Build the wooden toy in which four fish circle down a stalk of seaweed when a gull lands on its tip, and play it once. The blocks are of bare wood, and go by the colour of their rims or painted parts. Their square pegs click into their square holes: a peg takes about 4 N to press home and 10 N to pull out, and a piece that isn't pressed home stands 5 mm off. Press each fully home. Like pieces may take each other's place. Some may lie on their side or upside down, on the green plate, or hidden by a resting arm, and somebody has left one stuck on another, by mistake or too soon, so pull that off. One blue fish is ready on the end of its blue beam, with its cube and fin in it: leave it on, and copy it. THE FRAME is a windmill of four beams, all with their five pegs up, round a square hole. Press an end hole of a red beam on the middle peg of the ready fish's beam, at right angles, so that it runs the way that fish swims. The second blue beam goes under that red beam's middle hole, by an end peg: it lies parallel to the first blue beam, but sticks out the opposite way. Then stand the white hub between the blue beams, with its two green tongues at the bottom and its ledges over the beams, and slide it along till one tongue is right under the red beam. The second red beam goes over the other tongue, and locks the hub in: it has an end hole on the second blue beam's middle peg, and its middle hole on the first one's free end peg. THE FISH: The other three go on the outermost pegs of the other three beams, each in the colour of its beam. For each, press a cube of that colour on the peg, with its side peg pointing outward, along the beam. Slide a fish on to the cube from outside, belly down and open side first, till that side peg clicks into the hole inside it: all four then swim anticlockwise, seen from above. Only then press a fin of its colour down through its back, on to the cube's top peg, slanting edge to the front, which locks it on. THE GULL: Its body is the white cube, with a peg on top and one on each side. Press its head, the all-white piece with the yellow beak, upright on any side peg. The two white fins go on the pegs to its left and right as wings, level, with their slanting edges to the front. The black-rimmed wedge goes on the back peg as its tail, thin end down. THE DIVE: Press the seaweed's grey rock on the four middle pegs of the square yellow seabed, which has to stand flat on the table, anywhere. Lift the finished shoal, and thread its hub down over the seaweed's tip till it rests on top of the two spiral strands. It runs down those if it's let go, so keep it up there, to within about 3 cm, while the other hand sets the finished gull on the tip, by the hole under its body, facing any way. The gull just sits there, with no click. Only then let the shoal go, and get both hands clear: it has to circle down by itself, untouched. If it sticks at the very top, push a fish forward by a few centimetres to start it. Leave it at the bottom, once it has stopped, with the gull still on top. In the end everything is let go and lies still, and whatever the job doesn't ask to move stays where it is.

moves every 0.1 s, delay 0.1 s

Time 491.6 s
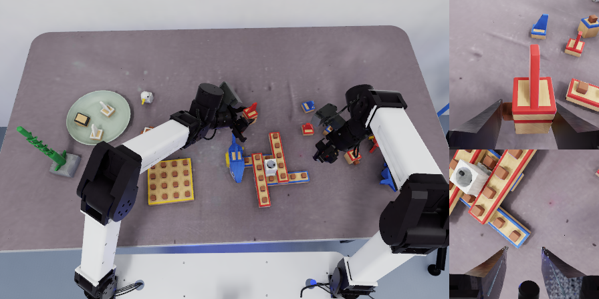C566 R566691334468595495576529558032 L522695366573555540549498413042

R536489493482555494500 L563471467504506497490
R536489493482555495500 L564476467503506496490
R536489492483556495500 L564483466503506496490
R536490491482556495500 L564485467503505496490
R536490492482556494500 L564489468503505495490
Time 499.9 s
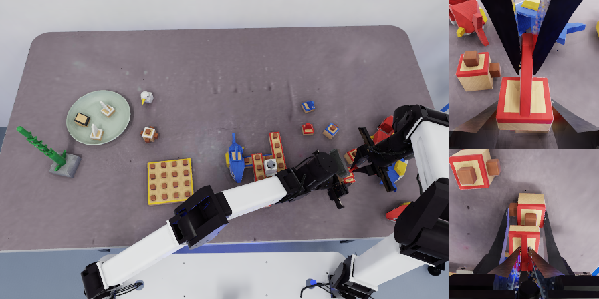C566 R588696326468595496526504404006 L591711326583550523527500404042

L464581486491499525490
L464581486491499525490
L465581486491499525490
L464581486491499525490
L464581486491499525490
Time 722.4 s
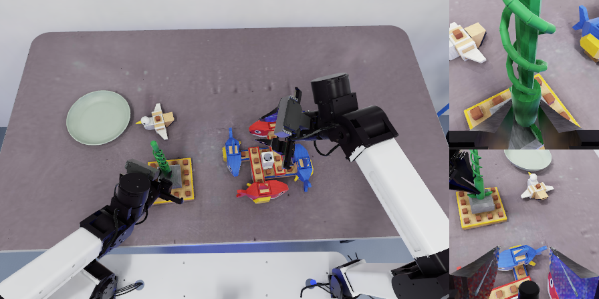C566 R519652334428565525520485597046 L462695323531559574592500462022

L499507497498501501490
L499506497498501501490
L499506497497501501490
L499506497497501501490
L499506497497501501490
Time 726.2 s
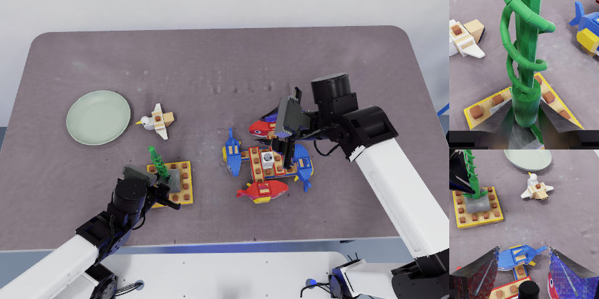C566 R519652334428565525520485597046 L462696320532559574592500460022

L500504499
L500504498
L500504498
L500504498
L500503498
L500503498
L500503498
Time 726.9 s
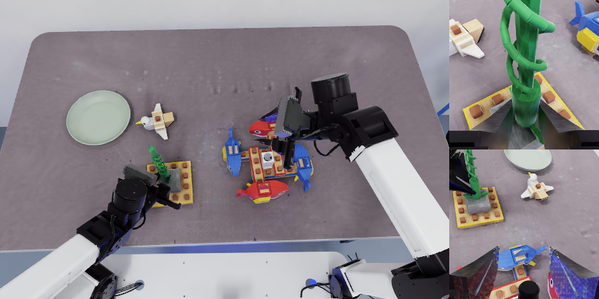C566 R519652334428565525520485597046 L462696321533558574592500460022

L500503498
L499503498
L499503498
L499502499
L500502499
L500503498
L499502499
L500502499
L500502499
L500502499
L500502499
L499502499
L499502499
L500502499
L500501499
hold
L500502499
L498507495497500502490
L496512492495500503490
L493521486492500504490
L491529482489501505490
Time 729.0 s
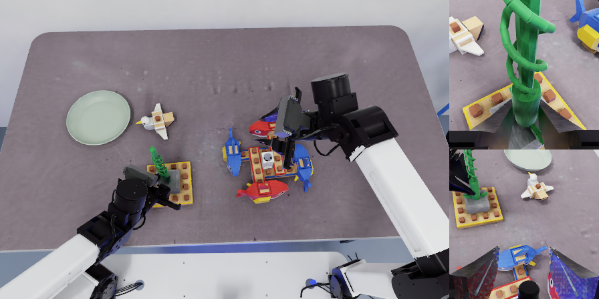C566 R519652334428565525520485597046 L461697320532560573591500460022

L489535478486501507490
L487543473482502509490
L485547471481502510490
L484549469480501510490
L485549469480501510490
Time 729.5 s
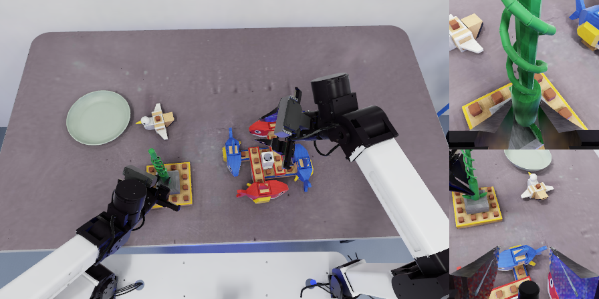C566 R519652334428565525520485597046 L461697320533560573591500459022

L485548469481501510490
L484547469481501510490
L484547469480501510490
L484548468480501510490
L484548468480501510490
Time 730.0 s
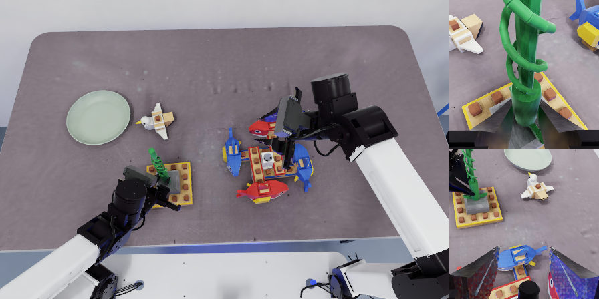C566 R519652334428565525520485597046 L461697320533560573591500459022

L484548468480501510490
L484548468480501510490
L494519487492500504490
L503491506504499497490
L501495503502500498516
L500500501501500499516
L500500500500500500514
L499498502
L499497502
L500496503
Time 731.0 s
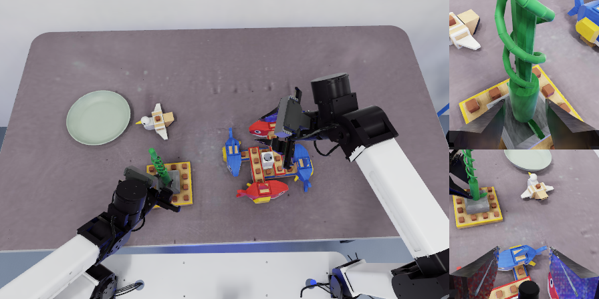C566 R519652334428565525520485597046 L461699319534561572591499458037

L500496503
L500496503
L500497502
L500498501
hold
hold
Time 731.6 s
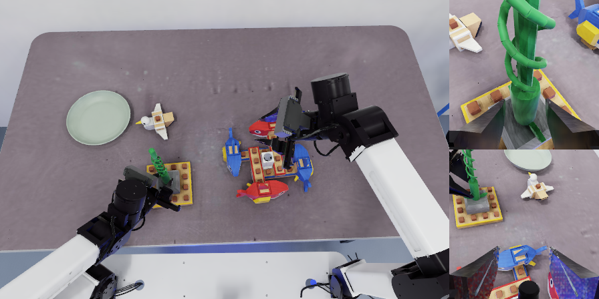C566 R519652334428565525520485597046 L461698320533560573591500459037

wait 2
R512499501502505498500 L497499495
R523497502503510496500 L495499490498499501500
R547495504506519493500 L490493479496499502500
R565495504506525490500 L486486471495498501500
R578494504507529488500 L498470474493496498500
R581494503507530488500 L511463479489494496500
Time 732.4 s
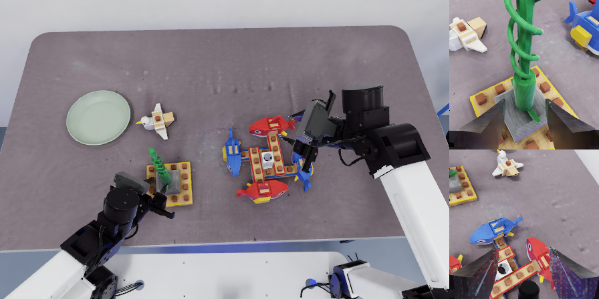C566 R538650334443568547541474587046 L459690313533560573592498460037

R582495502506531487500 L529454488487492493500
R582494502506531487500 L541454493486490492500
R582494501505531487500 L549455494487490492500
R583492501505531487500 L550457492488489493500
R579491502504530487500 L552472498490489497500
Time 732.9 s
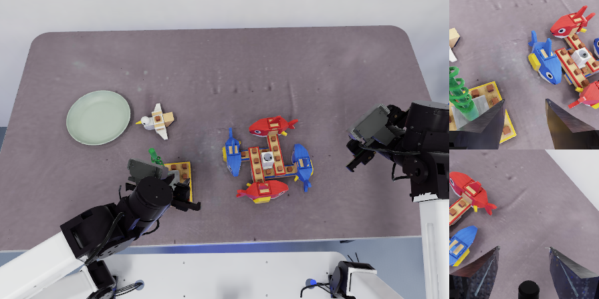C566 R577646335488569572571455555046 L479665309535567566593481470037

R576491502504529487500 L553487505491489500500
R557493501503522491500 L553509518491488504500
R540494501502516494500 L554520527492487506500
R518496501501507497500 L553529531492486509500
R507497501501503499500 L551532530492486510500
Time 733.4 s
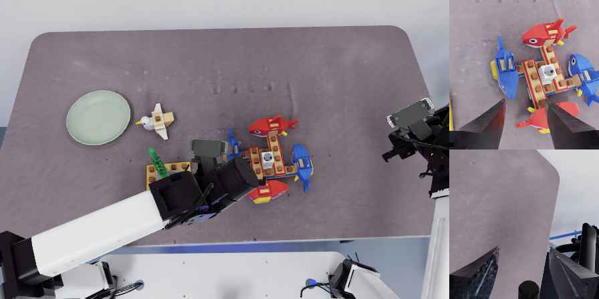C566 R603644336523565572577442527046 L508663316524576561597479488037

R502498501 L544531527493486510500
R502498501 L537530524494487510500
R502498501 L527529518496489510500
R502498501 L520529513497490509500
R501498501 L511537508496493509500
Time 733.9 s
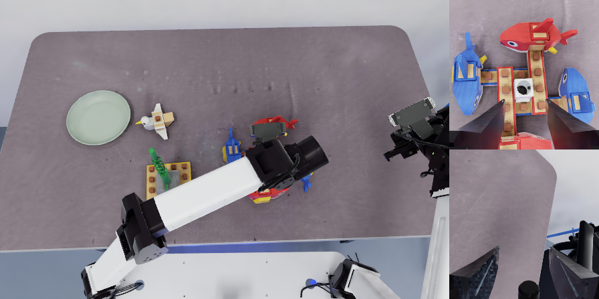C566 R604644336525565572577442526046 L531675329505582557599488508037

L504546505496495509500
L498543501496498508500
L496536500497499507500
L496521501498499504500
L496512501499499503500
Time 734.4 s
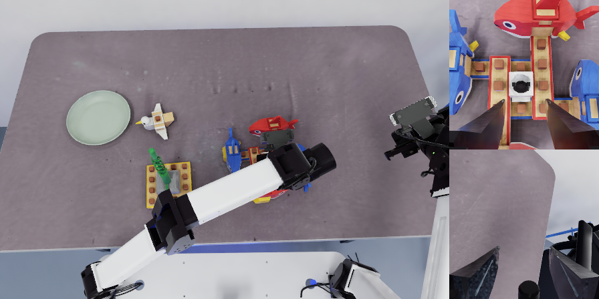C566 R604644336525565572577442525046 L534690330496585553599497513037

L496508500499499503500
L496507500499500503500
L495507499499500503500
L495507499499500504500
L497504500
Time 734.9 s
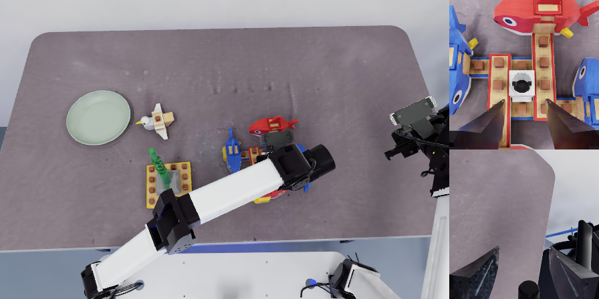C566 R605643336525565572577442525046 L534692330495585553599498513037

L497502500
L497502500
L498501501
hold
hold
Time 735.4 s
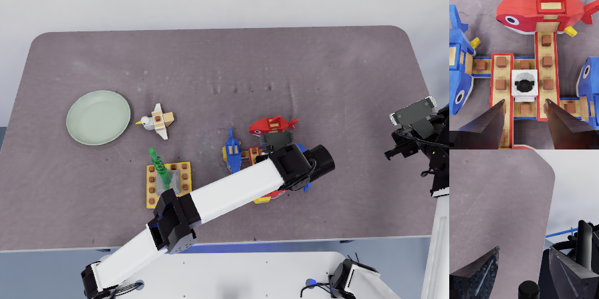C566 R605643336525565572577442525046 L533693330493585552599500513037

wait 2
L501505503
L502509506500500499500
L501517511
L500523515
L500523514
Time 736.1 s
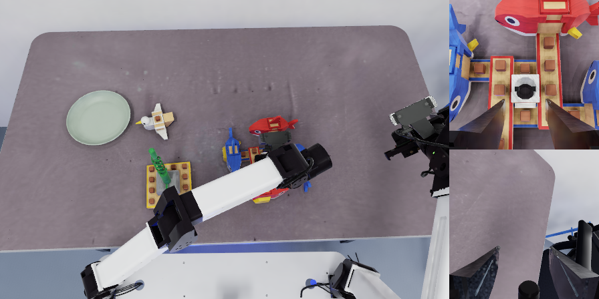C566 R605643336525565572577442525046 L533697333492585553599500514037

L500520512
L501514507
L502510504
L502505501499501499463
L502503499499501499463
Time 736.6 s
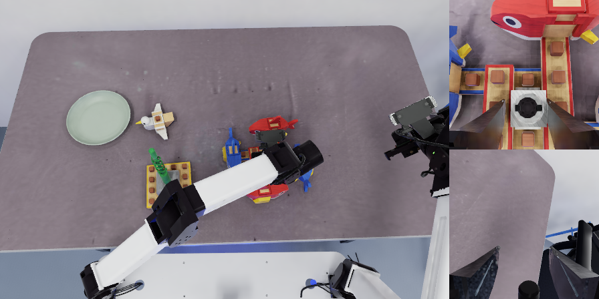C566 R605643336525565572577442525046 L532704338493584553599500514034

L501502499499501500470
L500502499498500500469
L500502499498500500469
L500502499
L501502499
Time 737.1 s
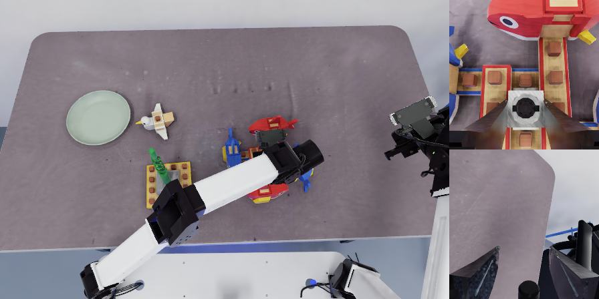C566 R605643336525565572577442525046 L532704338493585553599500514031

L501502499
L501502499
L501502499
L501502499
L501502499
L500502498
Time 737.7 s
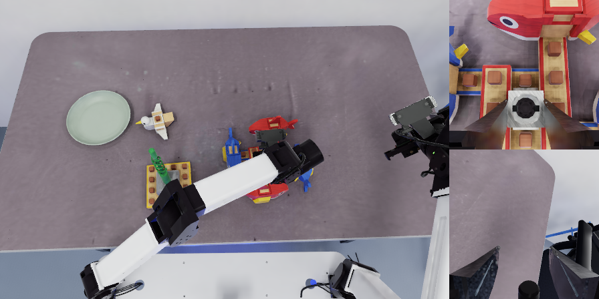C566 R605643336525565572577442525046 L532704338493585553599500514031

hold
hold
hold
hold
L499496499
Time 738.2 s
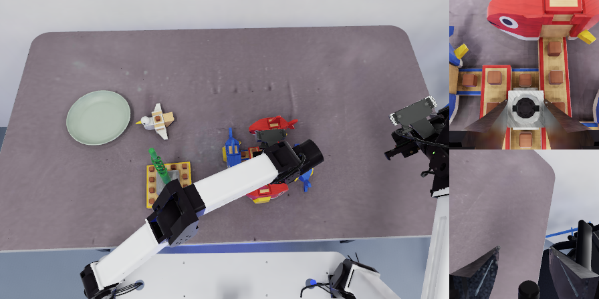C566 R605643336525565572577442525046 L532704338493585553599500513031

L498491498499500501490
L496478497499501502490
L494465497
L488450498502502501490
L484438503505503500490
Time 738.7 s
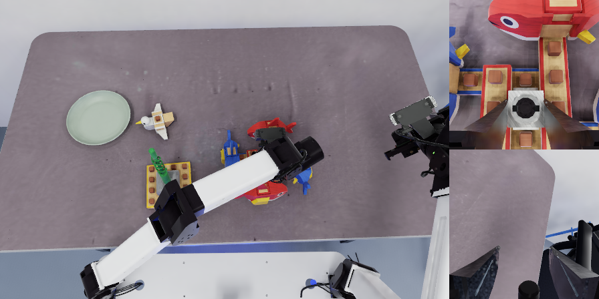C566 R605643336525565572577442525046 L530701335491589545599503512031

R490501500501497503488 L479429505506504498490
R480502500501494505488 L474426505507504498490
R458503500502487510493 L469429504506504498490
R442505500503482514500 L467434502506505499490
R430506499502478517500 L465438500505506499490
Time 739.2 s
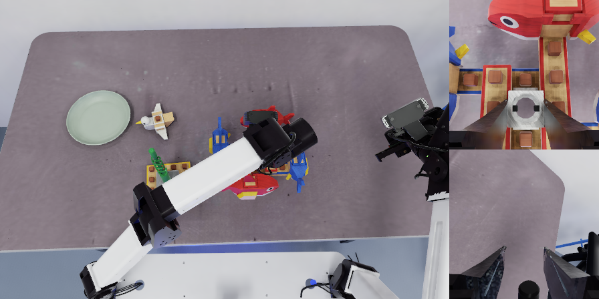C566 R595644336513564575579447532035 L521679332496590543600502504031

R426505499501477518500 L463439499506506499490
R424504499500476519500 L461441498506507499490
R425503499499476519500 L459443498506508498490
R425503498498476519500 L457445498506508498490
R425504498497476518500 L456447497507508498490
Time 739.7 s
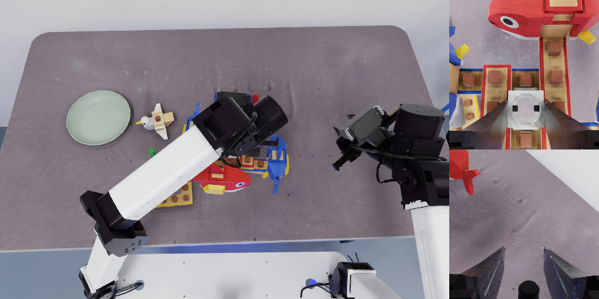C566 R560646336467561572573469561035 L505658328502592540600501492031

R425504498495476517500 L456449496508509498490
R425503498494476517500 L456450495508510498490
R430503497493477515500 L455453496509511497490
R435501497493478514500 L453456496510511497490
R453500497495484510500 L451463495512511497490
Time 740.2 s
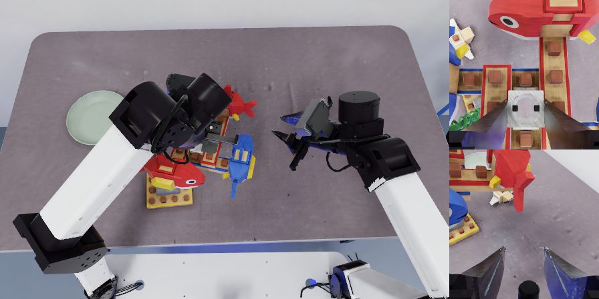C566 R526649335430554546550492586035 L485642324511591539597499477031

R468501497496489507500 L451470495513512497490
R484499499499494503500 L456482496513510497490
R493499499500497501500 L463489499513509496490
R498499499 L478492502512505497490
L489491505511502497490
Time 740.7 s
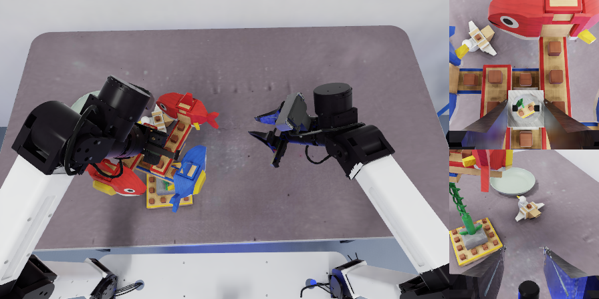C566 R516650335421551534540500592035 L464639318518589542593498463031

L496490507509500498490
L497489507507499498490
L497489507507499499490
L497489507507498499490
L497489507507498499490
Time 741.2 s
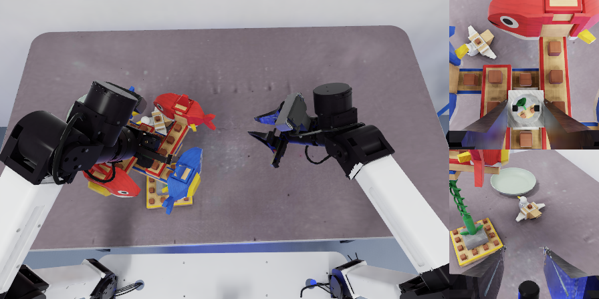C566 R515650335421550534539500592035 L462639318521588543592497460031

L497489507507498499490
L497490507507498499490
L499490505506499499490
L501492503504500498490
L502495501
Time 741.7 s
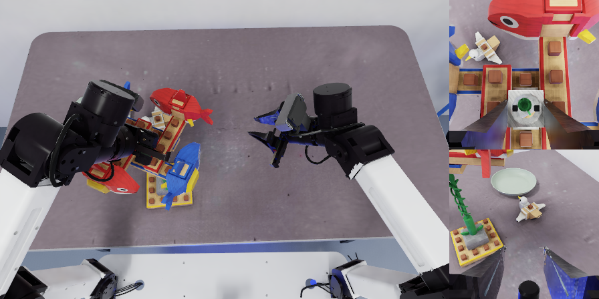C566 R515650335420550534539500592035 L461638320520586548593500462031

L501496500
L501497500
hold
hold
hold
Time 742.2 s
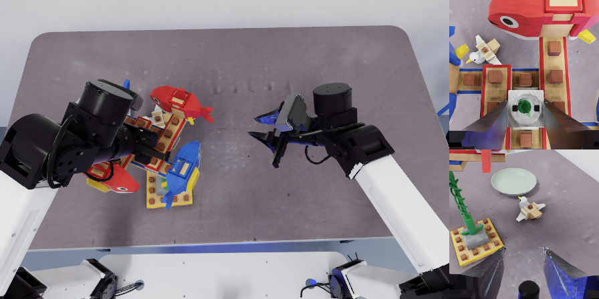C566 R515650335420550534539500592035 L462637320521585549592499462031

hold
L501501500
L501502501501501500490
L501508501
L500514501501500500490
L500520501
L500521502
L500521502
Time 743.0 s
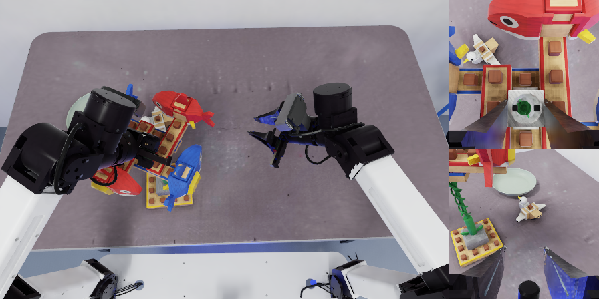C566 R515650335420550534539500592035 L462642320521584550592500461031

L500520501
L499516501
L499513501
L500510501
L500509501
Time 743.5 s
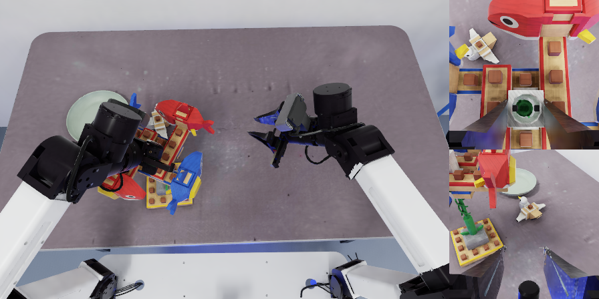C566 R515650335420550534539500592035 L462650320521584550592500461031

L500510501
L500512500
L500516500
L500519500
L501515501
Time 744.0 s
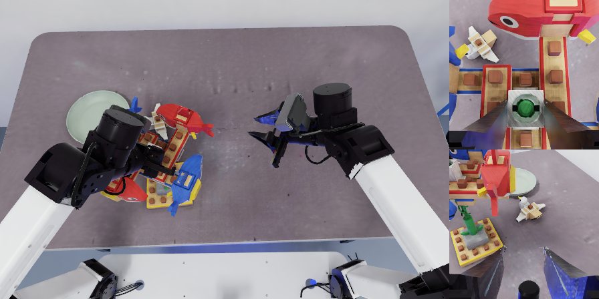C566 R515650335420550534539500592035 L461655320521584550592500462031

L501512501
L500512501
L500513500
L500510500
L500507500499500501490
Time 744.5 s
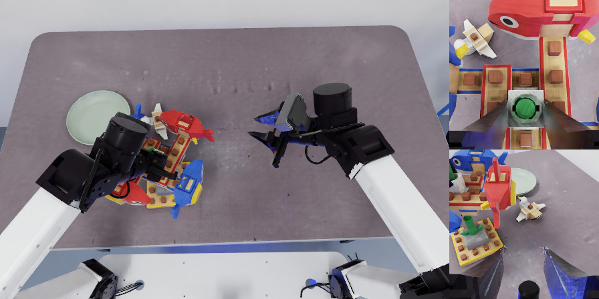C566 R515650335420550534539500592035 L462661320521584550592500461031

L500504500
L500503499
L500503499
L500503499
L500503499
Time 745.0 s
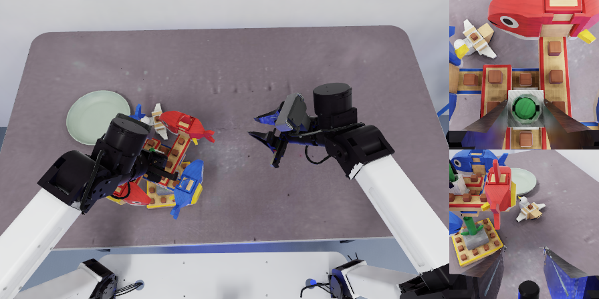C566 R515650335420550534539500592035 L462662320521584550592500461031

L499503499
L499502499
L500502499
L499502499
L499502499
L500502499
L500502499
L499502499
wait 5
R494500499
R488500498500501500500
R475500494
R465501492
R469503492
R479503495499502500500
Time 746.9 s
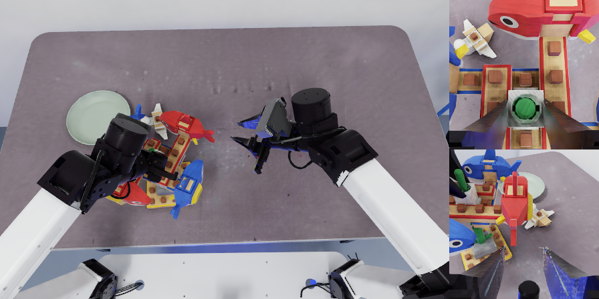C566 R504650331420550533537499593035 L462662320521584550592500461031

R491502499
R497502501
R500501502
R500501502
R501501502
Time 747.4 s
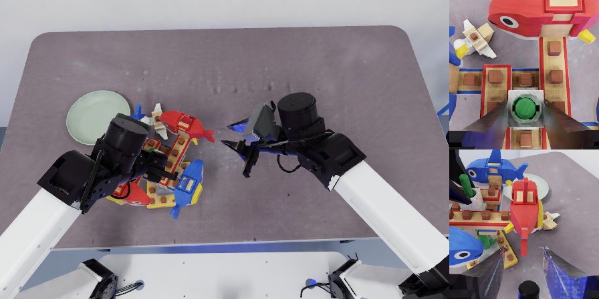C566 R500650330420550533538500593035 L462662320521584550592500461031

R501501502
hold
hold
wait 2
R497502502
R493504504
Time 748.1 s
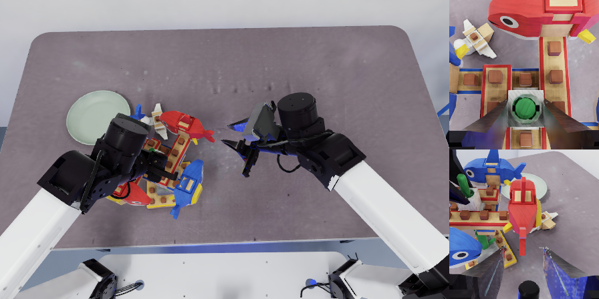C566 R500650330421550534539500592035 L462662320521584550592500461031

R486507506
R482508507
R482508507
R484507507
R489503505
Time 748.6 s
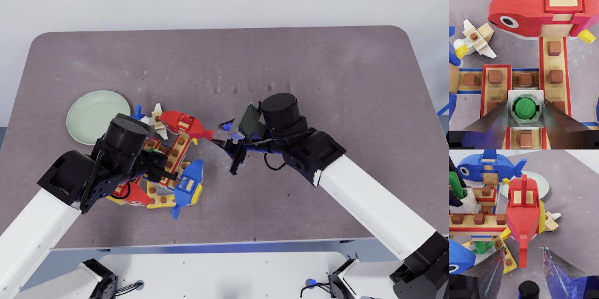C566 R494655333421551533539500592035 L462662320521584550592500461031

R493502503
R496499501501499501466
R498499500501499500466
R499499500501499500480
R499499500500499500494
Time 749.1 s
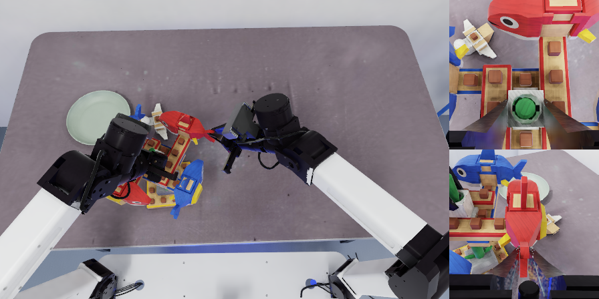C566 R492656334421551534539500592008 L462662320521584550592500461031

R499499500500500500493
R499499500500500500493
R500499499
hold
L500500500
L501499501501499499490
L501499501501500499514
L501499501501500499509
L501499501500500500507
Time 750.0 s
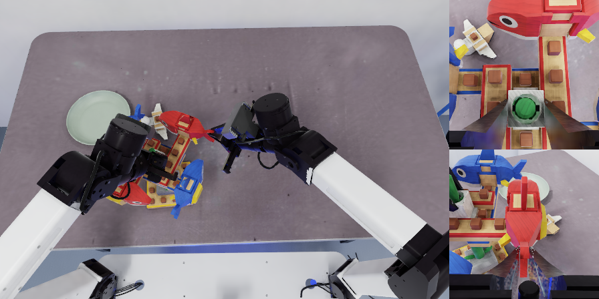C566 R491656334421551534539500592008 L461663320521584550592500462036

L502494502
L502492503503500498500
L503491503504500498500
L503493503503500498500
L502495503
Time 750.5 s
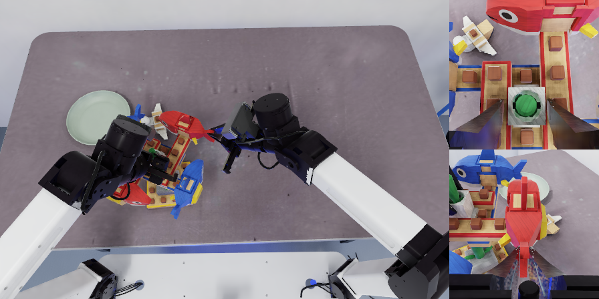C566 R492656334421551534539500592008 L461663320521584550592500461040

L501498501
hold
hold
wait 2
L498497496499500500500
L496493492
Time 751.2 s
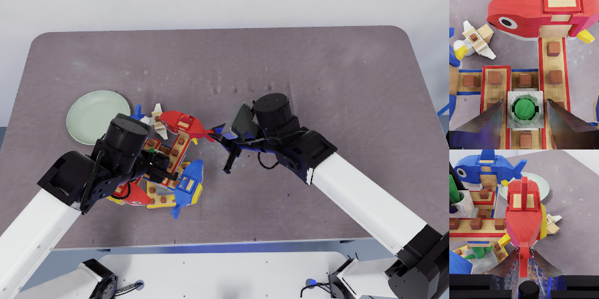C566 R492656334421551534539500592008 L462662320521583551592500461040

L492479483498500501500
L490468475
L486462480498503503500
L482462488497506505500
L475478517497511508512
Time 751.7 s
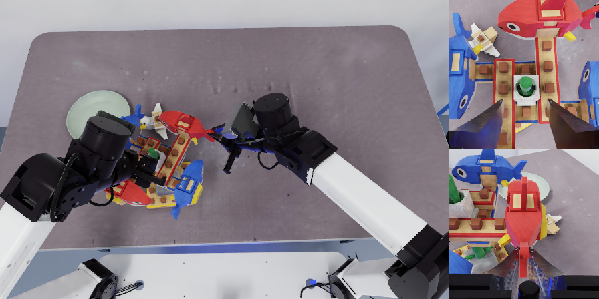C566 R492656334421551534539500592008 L458647314522583551592501460040

L470492540497515509512
L462503553497517509507
L456505554498518508500
L448505548500517506500
L444505543502516504500
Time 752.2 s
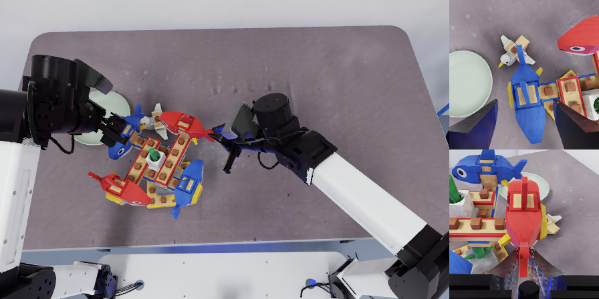C566 R492656334421551534539500592008 L439644336519587545583510445051

L438504536503515503500
L435504531504514502500
L446511527504514501500
L459519525503514500500
L491536527500516498500
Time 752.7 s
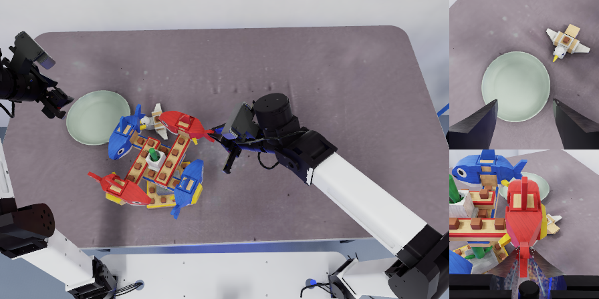C566 R492656334421551534539500592008 L408647354522586547572519433051

L514550529497518497500
L535560528495520495500
L542563524494520494500
L546563517494520494500
L548564512494520495500
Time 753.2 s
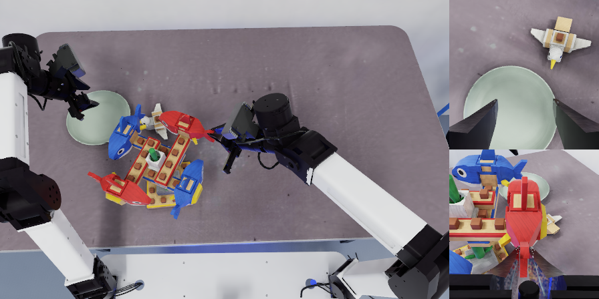C566 R492656334421551534539500592008 L417672365536587533551511414051

L546562506494518495500
L544561501494516495500
L530547498495511495500
L520533496496507496500
L509516496498503497500
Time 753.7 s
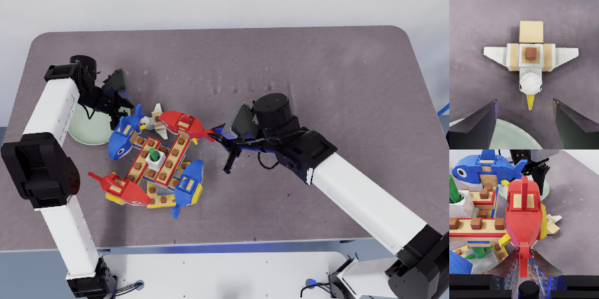C566 R492656334421551534539500592008 L435698367546588515529502404051

L506507497498501497500
L504503497498500497500
L504502497498500497500
L503502497498500498500
L503502496498500498500
